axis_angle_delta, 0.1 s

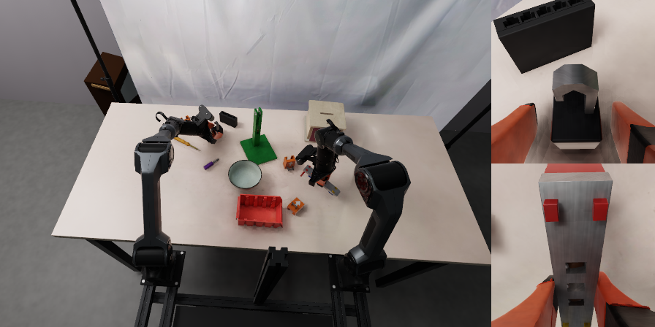R 302 -240 82, -15 -18 -97, 77 -63 0, 28. L 567 180 28, 47 -61 -64, -79 -61 0, 58. Camera -193 48 943, 54 0 -84, 2 -100 2

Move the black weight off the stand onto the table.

right position: 0.0 0.1 0.2; rotation: 0.55 0.76 0.36 0.4; gripper: 0.0
left position: 0.2 -0.2 0.0; rotation: 0.20 -0.30 0.93 0.5; gripper: 5.7
